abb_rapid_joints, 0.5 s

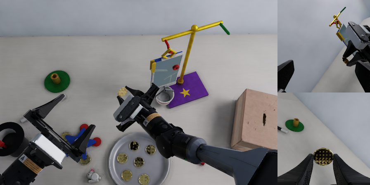R joints 46 105 -52 26 -30 -44, 352 54 185, 76 57 -33, 65 -63 42, 32. L joints -12 43 -15 50 -31 -5, 235 161 303, 82 -57 -3, -44 -61 -66, 99. Camera 2 -2 862, 47 2 -88, 2 -100 -1
T_ROB_R: MoveAbsJ [46.0,104.7,-51.9,26.4,-30.4,-44.4], vmax, fine, tool0;
T_ROB_R: g_MoveTo 32.4;
T_ROB_L: MoveAbsJ [-11.9,42.9,-14.5,50.5,-31.2,-5.2], vmax, fine, tool0;
T_ROB_L: g_MoveTo 99.5;

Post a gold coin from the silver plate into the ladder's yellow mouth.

T_ROB_R: MoveAbsJ [44.2,103.0,-50.9,34.8,-54.1,-47.8], vmax, fine, tool0;
T_ROB_R: g_MoveTo 21.5;
T_ROB_L: g_MoveTo 99.8;
